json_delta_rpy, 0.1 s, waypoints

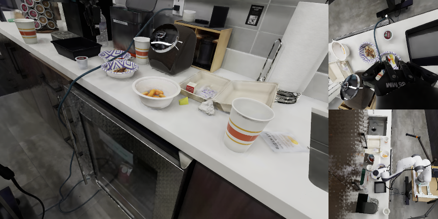R 623 28 134, -7 -29 -95, 18 94 -30, 30. Camera 207 -687 304, 66 48 -58, 64 -76 10

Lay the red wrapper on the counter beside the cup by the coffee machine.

{"arm": {"position": {"x": 39.2, "y": -9.4, "z": -14.8}, "rotation": {"roll": -2.0, "pitch": -0.4, "yaw": -0.9}}}
